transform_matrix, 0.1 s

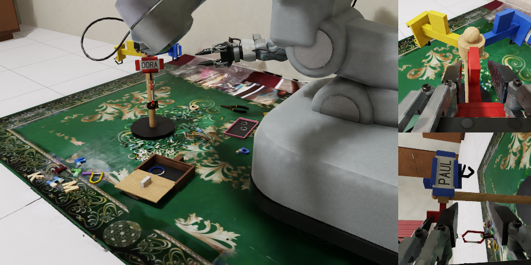R 428 -107 267, 81 57 -15, -2 -23 -97, 36. L 496 83 331, 63 -62 -47, -70 -71 0, 32. Camera -365 993 696, 51 -71 -48, -81 -58 -1
right matrix: 0.586 -0.022 0.810 0.428 -0.791 -0.233 0.566 -0.107 0.176 -0.972 -0.154 0.267; gripper: 0.036
left matrix: 0.333 -0.705 0.627 0.496 -0.328 -0.710 -0.623 0.083 0.884 0.002 -0.467 0.331; gripper: 0.032

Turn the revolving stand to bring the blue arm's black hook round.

right matrix: 0.643 -0.017 0.766 0.407 -0.716 -0.369 0.593 -0.119 0.273 -0.929 -0.249 0.248
left matrix: 0.333 -0.705 0.626 0.496 -0.329 -0.709 -0.624 0.083 0.884 0.002 -0.468 0.331
